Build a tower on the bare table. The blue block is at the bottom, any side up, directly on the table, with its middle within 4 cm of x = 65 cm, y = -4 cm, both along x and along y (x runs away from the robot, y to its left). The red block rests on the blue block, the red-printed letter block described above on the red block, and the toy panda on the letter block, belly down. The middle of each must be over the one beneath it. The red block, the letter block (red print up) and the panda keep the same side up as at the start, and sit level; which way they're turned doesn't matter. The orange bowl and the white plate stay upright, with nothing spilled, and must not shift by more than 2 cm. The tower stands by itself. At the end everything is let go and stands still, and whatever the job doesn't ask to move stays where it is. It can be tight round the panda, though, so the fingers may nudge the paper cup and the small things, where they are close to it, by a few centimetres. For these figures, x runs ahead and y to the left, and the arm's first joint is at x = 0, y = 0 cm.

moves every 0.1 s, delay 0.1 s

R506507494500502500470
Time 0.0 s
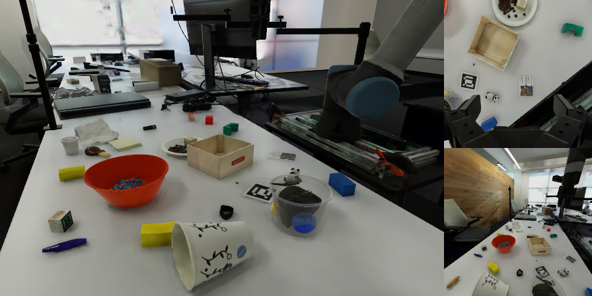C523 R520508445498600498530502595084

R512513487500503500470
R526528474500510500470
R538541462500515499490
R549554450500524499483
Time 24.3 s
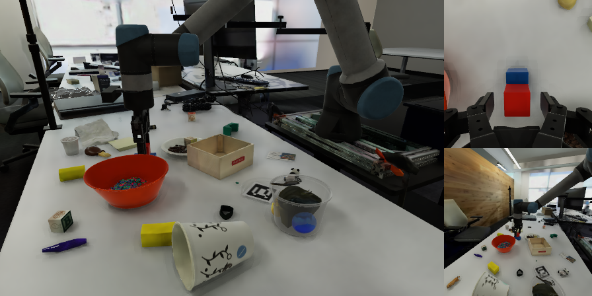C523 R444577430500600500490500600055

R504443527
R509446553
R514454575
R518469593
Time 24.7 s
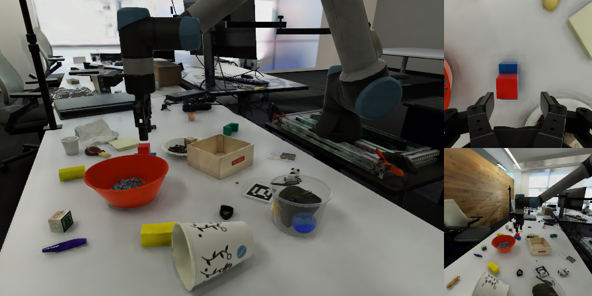C523 R445567435500600500490500600055

R522481604
R524489609
R525494612500501500500
R525496613
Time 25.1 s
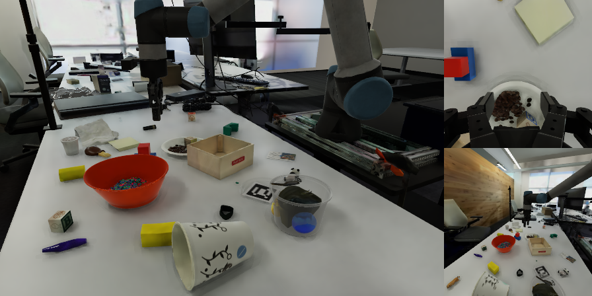C523 R449561459500600500490500600055

R525497614
R525498614500502500500
R525499614
R525504613
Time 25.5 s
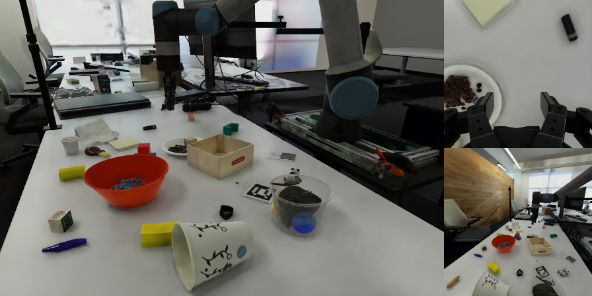C523 R455561486500600500491500600055

R525509613
R524517608
R523523603
R520525586
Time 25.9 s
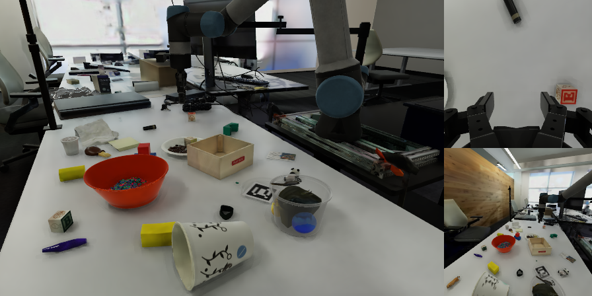C523 R461563513500600500492500600055

R516524569
R512518547
R508512530
R505507517
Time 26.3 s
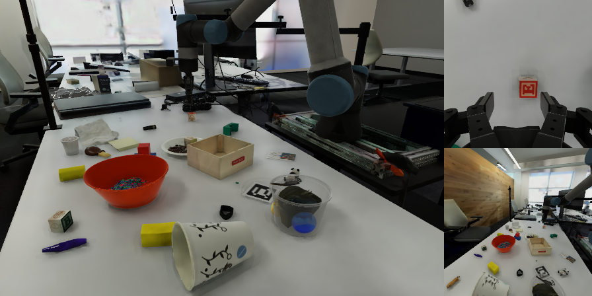C523 R465569530500600500492500600055

R503504510
R501502505
R501502503
R500501502
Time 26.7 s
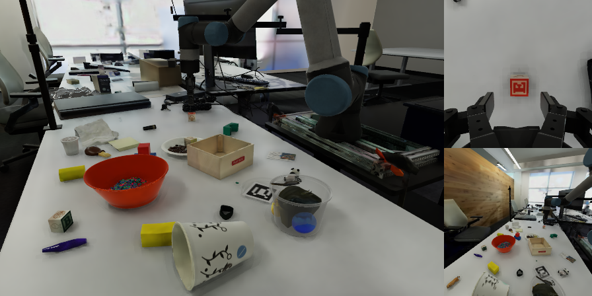C523 R465570533500600500492500600055

hold
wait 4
R500508500500501501500
R500517501
R500532501
